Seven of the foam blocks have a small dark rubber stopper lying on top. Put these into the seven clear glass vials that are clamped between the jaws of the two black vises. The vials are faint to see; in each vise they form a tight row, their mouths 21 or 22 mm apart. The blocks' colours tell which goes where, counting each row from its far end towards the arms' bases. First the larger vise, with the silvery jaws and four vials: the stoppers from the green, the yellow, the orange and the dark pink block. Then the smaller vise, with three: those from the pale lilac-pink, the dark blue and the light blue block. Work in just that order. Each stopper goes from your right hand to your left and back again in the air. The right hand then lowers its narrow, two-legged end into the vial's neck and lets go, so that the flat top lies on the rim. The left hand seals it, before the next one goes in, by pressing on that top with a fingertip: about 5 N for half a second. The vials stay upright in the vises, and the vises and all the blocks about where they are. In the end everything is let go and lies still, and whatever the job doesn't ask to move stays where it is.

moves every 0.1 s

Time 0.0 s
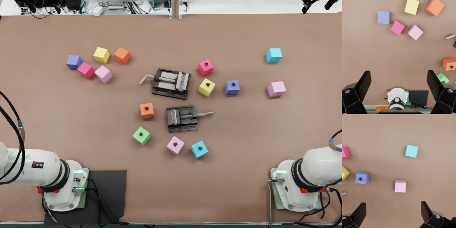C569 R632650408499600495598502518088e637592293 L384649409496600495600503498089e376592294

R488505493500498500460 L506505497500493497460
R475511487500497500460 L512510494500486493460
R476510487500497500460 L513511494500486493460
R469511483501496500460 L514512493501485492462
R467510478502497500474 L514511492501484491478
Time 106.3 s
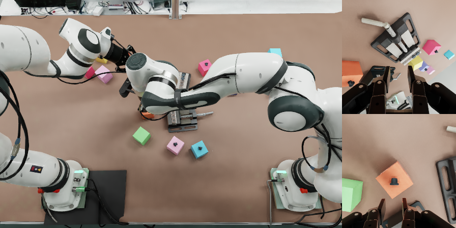C569 R473730349501600498545501590031e582629313 L460716395565576502556451567032e385596304

R488510505 L496483479501504491500
R488509505 L496483480501504492500
R490507504 L497484480501503493500
R491505504 L498484481501502494500
R493504504 L499483481501502495500
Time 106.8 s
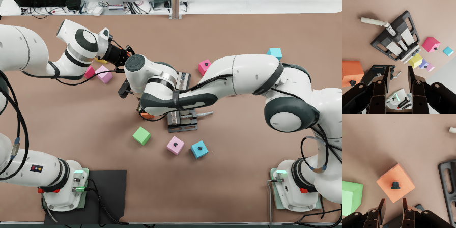C569 R472732349501600498545501589031e580631313 L459716395568574501555448565032e384596304

R494503505 L499483481500502495500
R494503505 L498484484501501496500
R494503504 L498486489
R495502502 L499490495
R496501500 L501494498
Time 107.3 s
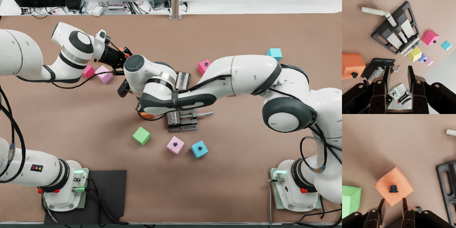C569 R470733350501600500546500589031e580633313 L458712390570571501554446565032e383594299

R498500499 L502499501
R499499498 L502502503
R500499498 L502503504
L501503504
L502503504
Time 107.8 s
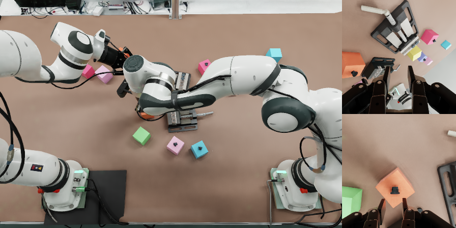C569 R470733350500600500547500589031e579633313 L458711389570571501554446564032e383593298

L502503504
L502503504
L502503504
L502502504
L502500504
L501500504
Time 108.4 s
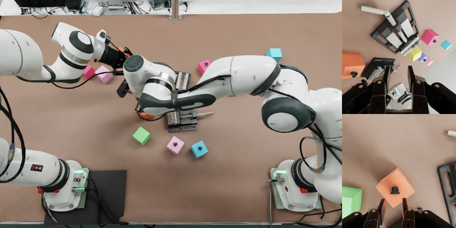C569 R470733350500600500547500588031e579633314 L459712390571571501554446565032e383594299

L501499502
L500500501
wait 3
R501507499
R501513499
R501514499
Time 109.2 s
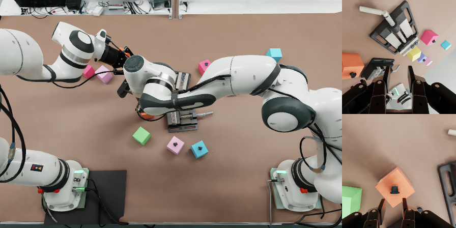C569 R470734350501600499546500589031e579633314 L459712390571571501554446565032e383594299

R500516500
R498515501
R498514502
R498511502
R498510502
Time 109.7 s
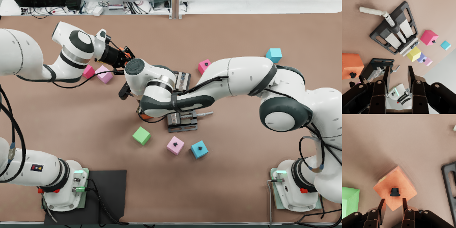C569 R471738349501600499546501589031e579635314 L459712391571571501554446565032e383594299

R498510502
R498510502
R498510502
R498508503
R498507503
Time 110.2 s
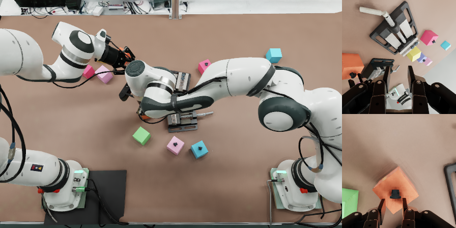C569 R470741349501600498546501589031e578636315 L459712391571571501554446565032e383594299

R498505503
R498504503
R498503503
R498503503
R499503503
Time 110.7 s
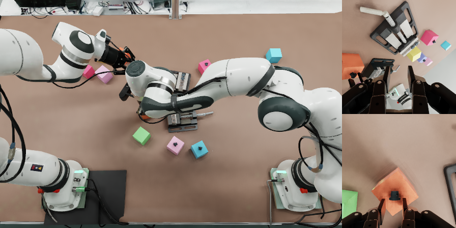C569 R470741350500600499546501589031e578636315 L459712390570571501554446565032e383594299

R500503501
hold
hold
hold
hold
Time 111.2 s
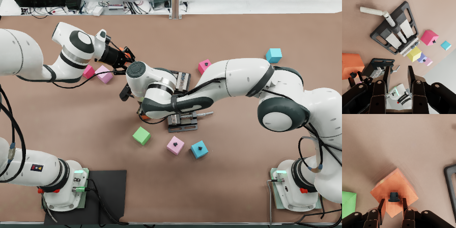C569 R470742350500600499546500589031e578636315 L459712390570571501554446565032e383594299

hold
R500498501
R500498501
R500498501
R500498501
R500498501501500500485
R500498501501500500485
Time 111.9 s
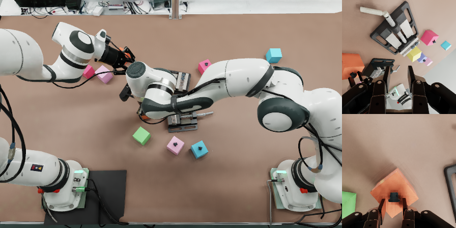C569 R470742350500600500546500589023e578636315 L459712390570571501554446565032e383594299

R500498500500500500485
R500498500
R500498500
R500498500
R500498500
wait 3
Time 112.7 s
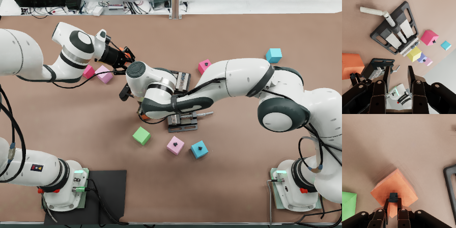C569 R470742350500600500547500588016e578636314 L459712390570571501554446565032e383594299

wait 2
R501487500500502500500
R501475500500505501500
R502467502500512504500
R505464503499518507500
R511468505497522509500
R516474508496524510500
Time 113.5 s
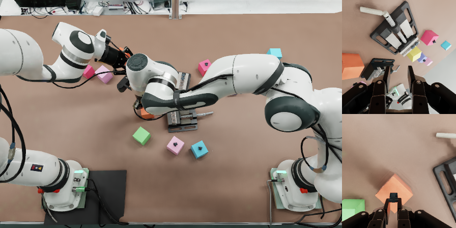C569 R468730353493600502561502579016e582630313 L459712390570571501554446564032e383594299

R521480513495524511500
R524484515495525511500
R524486516494525511500 L506498496502503494500
R524487516494525511500 L513497493505505487500
R523487515493525511500 L519495490507507481500
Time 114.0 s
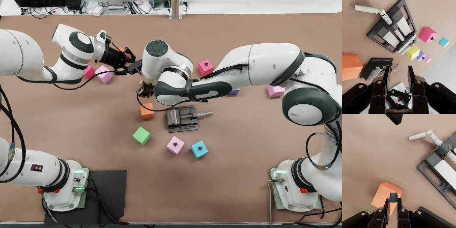C569 R473723361480598502581515556016e590621314 L461711389574567502553440561032e383594300

R523487515493525511500 L521495488508508478500
R523487515492524511500 L521495491508507477500
R522487516492524511500 L521496495509506477500
R522486517491524512500 L523497498509506476500
R521486517491524512500 L524499500510505476500
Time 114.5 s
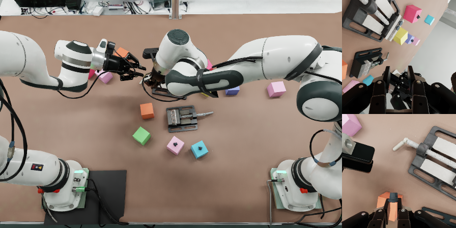C569 R478718370467595502591531527016e597615315 L469709383589546501540422547032e383595302

R521486516490524512500 L525500503510504475500
R520486513490522511500 L523501506509503476500
R516489507492517508500 L518501508507502481500
R513491504493513507500 L517501511504501485500
R509493501494510506500 L517499514503500489500
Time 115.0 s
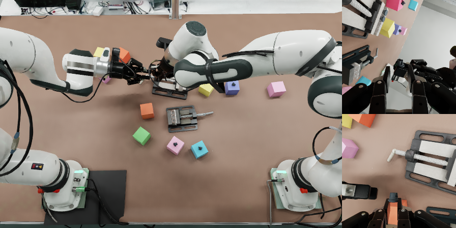C569 R483714377458591502591542503016e603612315 L475711381596528500526411537032e383599311

R508494499495509506500 L518497514502499490500
R508495500495508505500 L517496513501499491500
R508496499496507504500 L516497512501499492500
R508495500496507504500 L515498512501499492500
R507495500496507504500 L515499513501499492500
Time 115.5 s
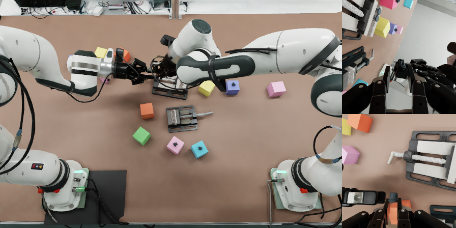C569 R484713379455589502589545494016e604611315 L479710381597523500522409535032e384601314

R507495499497506504500 L514499512501499493500
R506496498498504503500 L511499512500499493500
R505497496498503503500 L509499512500499494500
R504497495498502503500 L508499511499499494500
R503497495499502503500 L507499511499499495500
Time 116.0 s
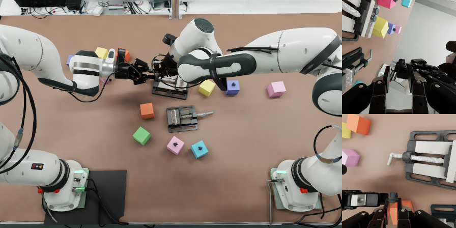C569 R485712380454589502588546490016e605611315 L481711382598522500520408534032e384602316

R503497495499502502500 L507498511499499495500
R503497496 L506498511499499495500
R503497496 L505499510499499496500
R503499498 L503501507500499497500
R502500500 L501501505
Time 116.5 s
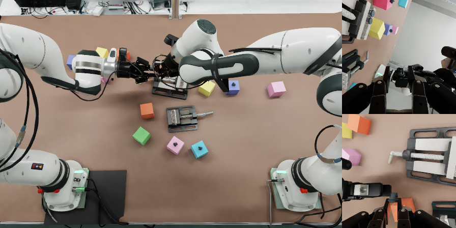C569 R486711378452588502587547489016e606609315 L483711384598518500517408535032e384603318

R501501501
R500502502 L498498500
R499501502 L498497499
R499501501 L498497498
R498501501 L499497497
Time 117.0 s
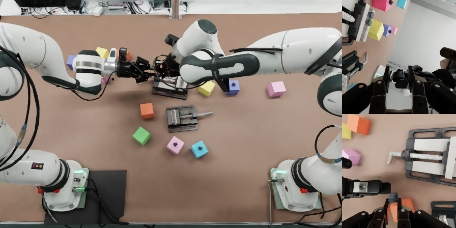C569 R486711378453588502587547488016e607609314 L483711385599517501516407534032e384604319

R498501501 L499498497
R498501501 L499498497
R498501501 L498498498
R498501501 L498498498
R498501501 L498499498
R498501501 L498500497
R498501501 L498501497
R498501501 L498501497
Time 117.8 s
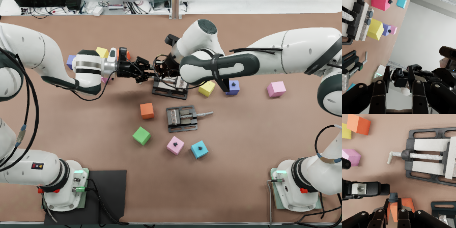C569 R486711378453588502587547488016e607609314 L483710385599517501516407534032e384604319

R498501501
R498501501
R498501501
R498501501
R498501501
R498501501
R499501501
R499501502
R499500502
hold
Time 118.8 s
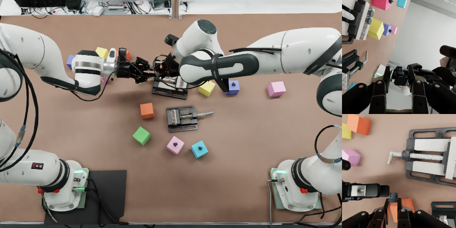C569 R486711378453588502587547488016e606609315 L482710384598517501516407534032e384603318

hold
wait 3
L506501501500502499500
L510501502501503499500
L511501502501503499500
L514502501501503499500
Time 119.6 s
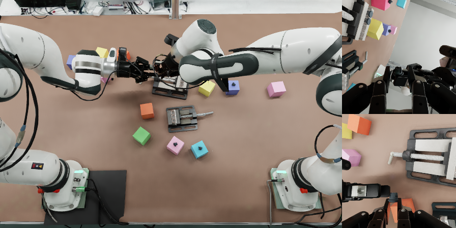C569 R486711379452588502587548489016e606609315 L483710385599517501516407534032e384603318

L516504501501503499500
L517505501
L517506502
L516507503
L515508504
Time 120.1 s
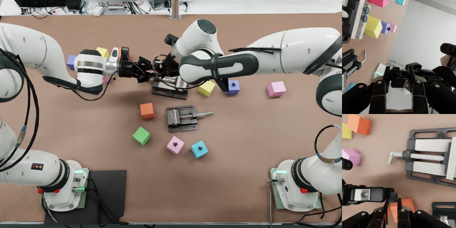C569 R486711379452588502587548489016e606609315 L486709383599517499516407533032e385604318

L514508504
L512508505
L512508505
L511507505
L510507505
L510507505
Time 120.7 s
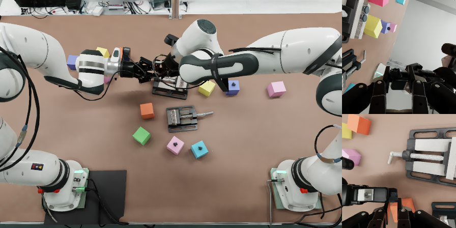C569 R486711379452588502587547489016e606609315 L487709383599517499516407533032e385604319

L509507505
L508507505
L506505504
L503503502
hold
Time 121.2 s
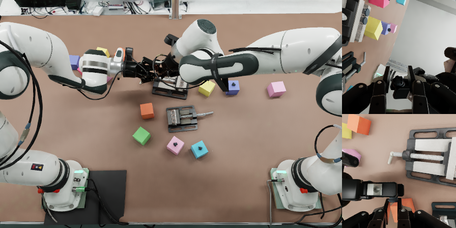C569 R486711379452588502587547489016e606609315 L489711385599516498516407533032e386606322

hold
L498498499
L498498499
L498498499
L498498499
L498498499
L498498499
L498498499
L498498499
L498498499
L499498499
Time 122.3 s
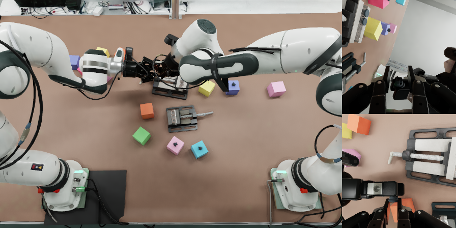C569 R486711379452588502587547489016e606609315 L490711385599516498516407532032e386606322

L499499498
L498500498
L498500498
L499500498
L499500499499500500479
L499500499499500500479
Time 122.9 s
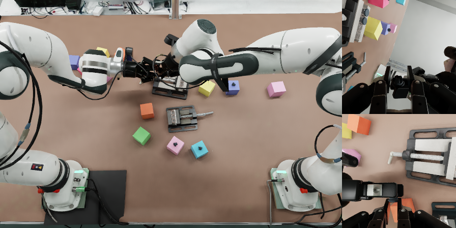C569 R486711379452588502587547489016e606609315 L489711385599516498516407532022e386606321

L499500500499500500481
hold
hold
hold
hold
hold
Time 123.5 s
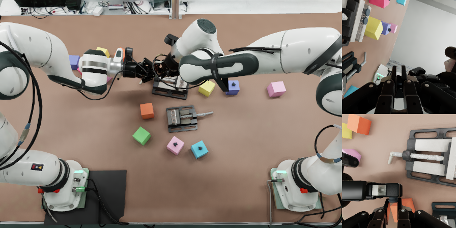C569 R486711379452588502587547489016e606609315 L489711384599517498516407533011e386606321

hold
hold
hold
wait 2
R501501499500500500515
R501501499500500500515
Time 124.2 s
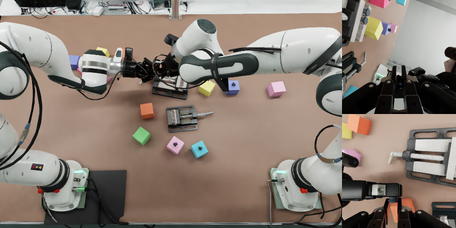C569 R486711379452588502587547489016e606609315 L489711385599517498516407533011e386606321

R501501499500500500514
hold
L502500498
L502501498
L502501498
L502501498
L502501498
L502502498
L501502499
R501497501 L501502499
R502494501 L501502499
R505489501 L501502499
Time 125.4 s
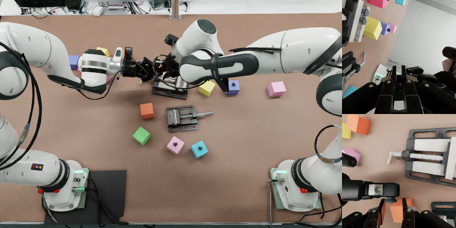C569 R486711379453588502587547489030e607609315 L489711385599516499516407533011e386606321

R508484500 L501502499
R511480498 L501502499
R513477496 L500502500
R508479497500497494508 L500502500485498500500
R503483500500495488508 L500502500470495501500
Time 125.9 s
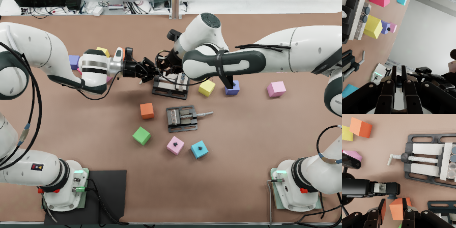C569 R490706379455590502589545491034e608607312 L489711384599516498516410540011e386606321

R497486504500494483508 L500502500459493501500
R490486510501495480500 L500501501454492501500
R484488514501496480500 L499501501452492501500
R479492516500495480500 L499502501451492501500
R477501516499498487500 L498502502451492501500
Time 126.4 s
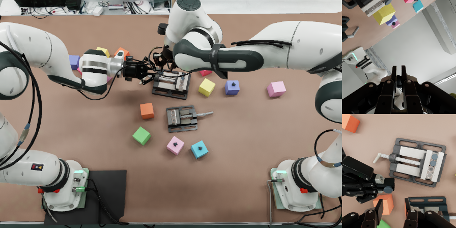C569 R493698379480598501598520502038e604609311 L490710384599516498510450586011e386606321

R478507515499500493500 L498502502451492501500
R480517513499502498500 L498502503466494501500
R484522510 L497502503481496501500
R486520507 L497503504493498501500
R486517506 L497503504497499501500
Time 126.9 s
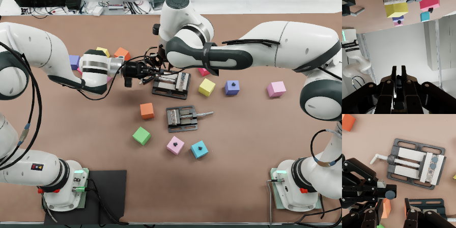C569 R491702381485599500599515503038e599614315 L490710384599516498505483598011e386606321

R485515506 L497503504
R484514506 L497503504
R484514506 L497502504
R484515506 L498502503
R484514506 L500501502
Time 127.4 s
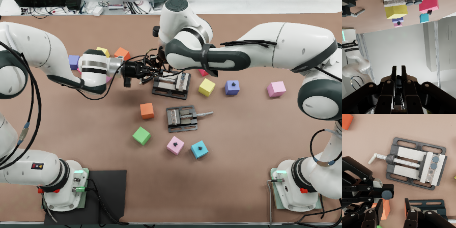C569 R491704381485599499599515503038e598615315 L489711384599517498505484599011e385606322

R484514506
R485512506
R485510506
R486508506
R486507506
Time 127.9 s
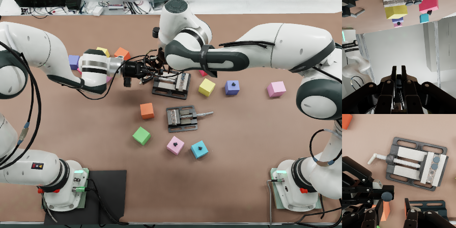C569 R491706381485599499599515503038e598616316 L489711385599517498505484599011e385606322

R486507505
R486507505
R487507505
R489505504
R493503504
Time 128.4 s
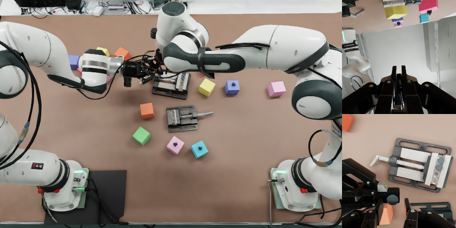C569 R487708382484599500599516501038e596617317 L489711385599517498505484599011e385606322

R497500503
R500498501
R502497499
R502498498
R503499497
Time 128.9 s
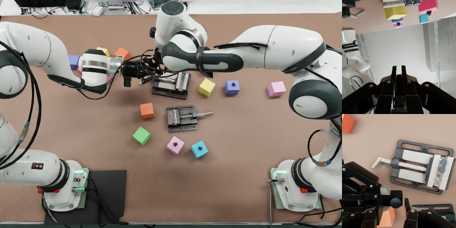C569 R486708384484599501599516500038e595619317 L489711385599517498505484599011e385606322

R503499497
R503499497
R503499497
R503499497
R503499497
R503499497
R503499497
R504499497
R504499497
R504499498
R503499498
R503499499
R502499499
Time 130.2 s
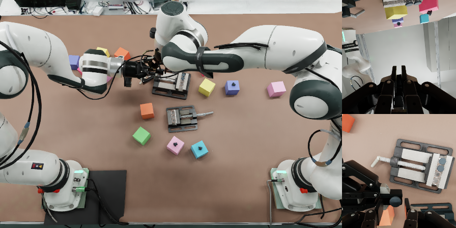C569 R487708383484599500599516501038e596618317 L489711385599517498505484599011e385606322

hold
hold
hold
hold
hold
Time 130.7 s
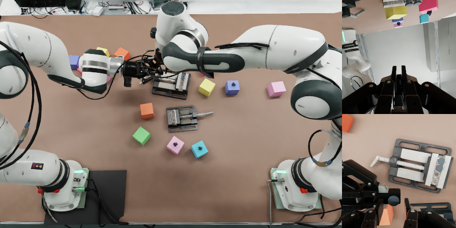C569 R488708383485599500599515501038e596618317 L489711385599517498505484599011e385606322

hold
hold
hold
R499500500500500500477
R499500500500500500477
R499500500500500500478
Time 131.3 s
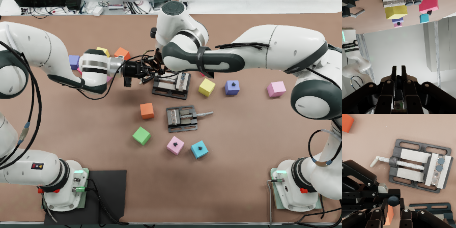C569 R487708383484599500599516501019e596618317 L489711385599517498505484599011e385606322

R499500500500500500492
hold
hold
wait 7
L500500500500500500521
L500500500500500500521
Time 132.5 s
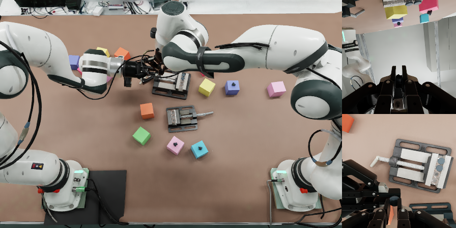C569 R487708383484599500599516501015e596618317 L489711385599517498505484599019e385606322

L500500500500500500519
L500500500500500500505
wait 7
L495499500
L490498500
L475495500
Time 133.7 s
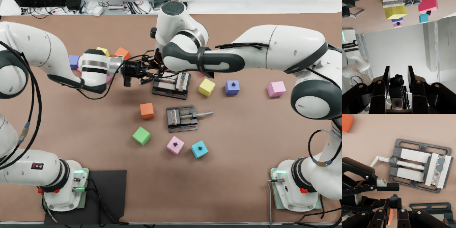C569 R487708383484599500599516501015e596618317 L489711385599517498505484599032e385606322

L462493499
R511509504499502498500 L453492497501500504500
R524517506499505496500 L450491495502500508500
R523517506499505496500 L463492493501500508500
R532523507499506495500 L475493491502500511500
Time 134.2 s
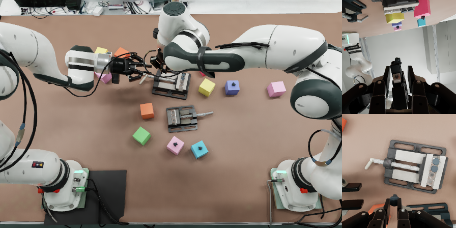C569 R491711384487599500599513497015e596618317 L475709387598522498506483598032e382602317

R537526507499507495500 L483497491502500514500
R541527507499508494500 L486502493503500517500
R544529507500508494500 L488506495503500518475
R545529507501509494500 L490508496504501519475
R545530507502509494500 L491511497504501520478
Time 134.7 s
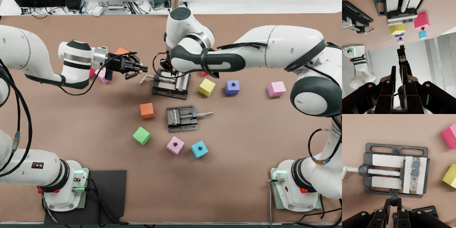C569 R503721387494600498599505487015e598618319 L471709387592539498510481598009e382598309

R538535505502508494500 L493513498504501520494
R531540503502506495500 L495513499504501519500
R523543501502505496500 L497513500503501519500
R514538501502503498500 L499515503504501521500
R508531501502502499500 L501515506504502524494
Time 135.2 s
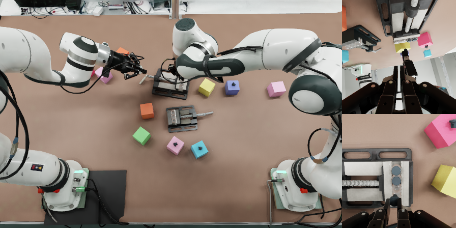C569 R512734388500600498598500480015e598619320 L469714386580561497518482597006e385596305

R504522502 L504515508505502525514
R503516503 L506514509505503525500
R503510503 L507514509506503525500
R503508503 L507516510505503525490
R503507503 L507517511505503524486
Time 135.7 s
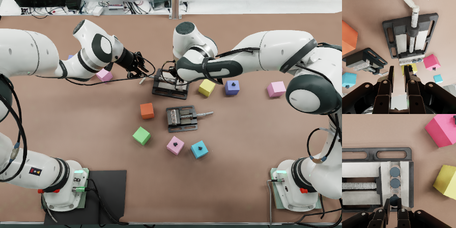C569 R512737387500600498598500479015e597620321 L469718387554584497528485595012e389596303

R502507503 L507519513504503524488
R503507502 L508522515504504524500
R502506501 L509523516503504523500
R502504500 L510519514502503515500
R501502500 L509518511501503514494
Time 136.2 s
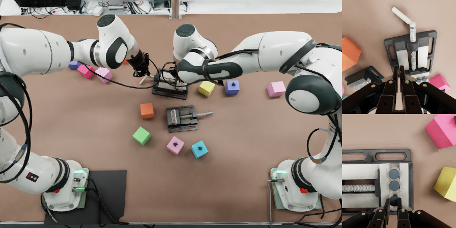C569 R513739388500600500598500479015e597620321 L471723389528596500535490593006e394599306

L506517510500504514514
L505516509500504516500
L507514509500504515500
L509515509500504515491
L509516509499504516486
